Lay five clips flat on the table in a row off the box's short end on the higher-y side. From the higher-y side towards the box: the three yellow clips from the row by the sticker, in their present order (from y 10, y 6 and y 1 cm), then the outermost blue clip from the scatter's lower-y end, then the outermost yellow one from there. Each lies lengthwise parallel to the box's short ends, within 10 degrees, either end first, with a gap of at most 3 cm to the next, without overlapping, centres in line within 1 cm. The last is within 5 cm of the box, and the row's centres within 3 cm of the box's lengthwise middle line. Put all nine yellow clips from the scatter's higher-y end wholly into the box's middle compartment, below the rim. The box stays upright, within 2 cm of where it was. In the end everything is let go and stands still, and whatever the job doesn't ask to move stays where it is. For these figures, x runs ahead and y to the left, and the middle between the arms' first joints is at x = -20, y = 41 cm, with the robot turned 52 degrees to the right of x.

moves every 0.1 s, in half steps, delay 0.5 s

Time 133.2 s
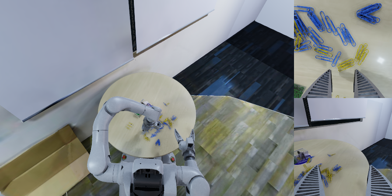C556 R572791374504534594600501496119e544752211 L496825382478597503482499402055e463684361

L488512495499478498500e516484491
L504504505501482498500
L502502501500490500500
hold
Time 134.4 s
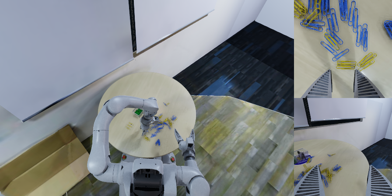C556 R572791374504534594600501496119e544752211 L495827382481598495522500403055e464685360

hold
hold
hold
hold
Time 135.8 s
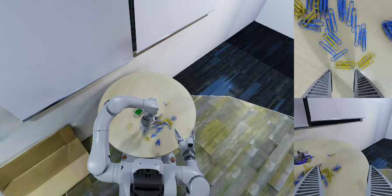C556 R572791374504534594600501496119e544752211 L495828381481598495521499402055e465684360

L499504504e518492491
L499504504e521490488
L502500506
L501502504
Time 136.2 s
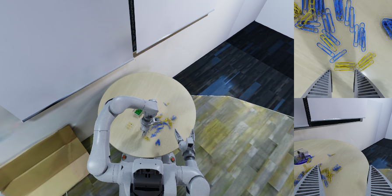C556 R572791374504534594600501496119e544752211 L495829381481598496519500402055e468683358

L501502504
L501502504
L501502504e511496495
L501502504e511496495
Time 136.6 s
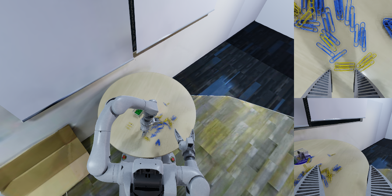C556 R572791374504534594600501496119e544752211 L494829381481598496519499402055e470682357

L502502506
L501502504
L501502504
L501502504
L501502504
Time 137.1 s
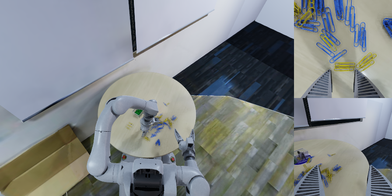C556 R572791374504534594600501496119e544752211 L494829381481598496519499402055e471681357

L501502504
L501502504
L501502504
L501502504
L501502504
L501502504
L501502504500500500485
L501504504500500500485
L502504501500500500493
L501502504
L501498504
L501496504
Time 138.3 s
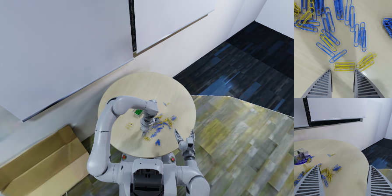C556 R572791374504534594600501496119e544752211 L494829382481598496519500402048e472681356

L499490502
L495486504
L488486501
L483490499
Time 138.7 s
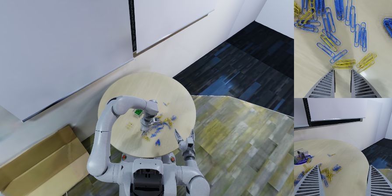C556 R572791374504534594600501496119e544752211 L494829381481598495519499402040e472681356

L488494501
L490500503e499490496
L490504503e501494496
L492504500
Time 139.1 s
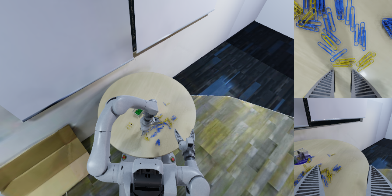C556 R572791374504534594600501496119e544752211 L493828381481598495519499402040e471680356

L494504500
L494506502
L495508504
L496508501
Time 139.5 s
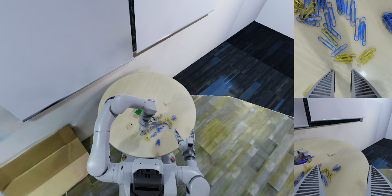C556 R572791374504534594600501496119e544752211 L491827381481598496519500402040e470678356

L499504502
hold
hold
hold
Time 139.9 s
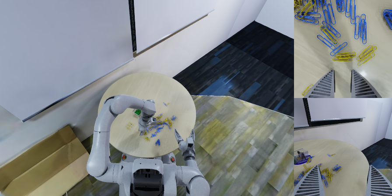C556 R572791374504534594600501496119e544752211 L490828381481598496519499402040e470678356

L501492502501510496500
L503482503502520493500
L507480502502528491486
L509484502501532489486
L510488499501534487494
L511490501500536485500e450480500
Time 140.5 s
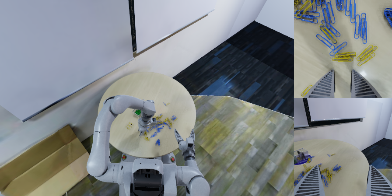C556 R572791374504534594600501496119e544752211 L490829381481598496517499401040e468677356

L508492500498536486500e452486501
L510494497497534488500
L510494499497534488500
L513494501496536487500
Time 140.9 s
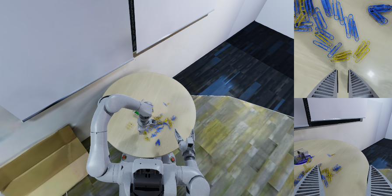C556 R572791374504534594600501496119e544752211 L491826381488599500494500400025e462673355

L512494499496536487500
L512494499497534488500
L512496499495536489500
L512496499493536490500e467512509
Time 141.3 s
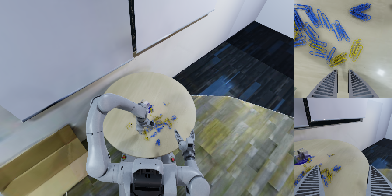C556 R572791374504534594600501496119e544752211 L493825381497600500469499405025e455670355

L511496503493534490500e470518511
L511500501493534490500
L511500501491534490500
L511500501492534492500
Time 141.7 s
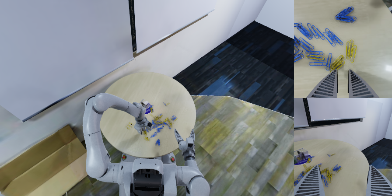C556 R572791374504534594600501496119e544752211 L495825380505600497445500416025e449670355

L509502502492536492500
L510502499490536493500
L512504499490536493500
L511506501490534494500
